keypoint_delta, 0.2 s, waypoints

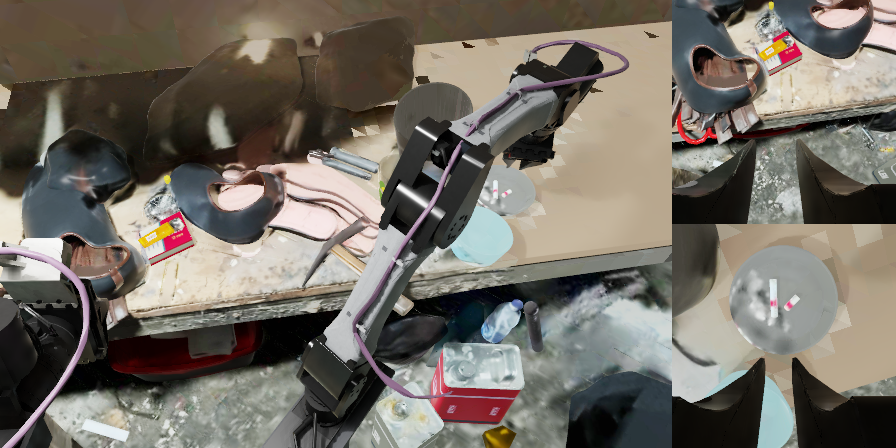R 321 724 693, 10 84 53, 98 0 -18, 19. L -298 616 344, -2 33 94, 100 0 2, 30. Camera 854, 1 80 61, 100 -1 0

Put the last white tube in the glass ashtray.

R495496492490498503500499504 L500500500505499500496499500
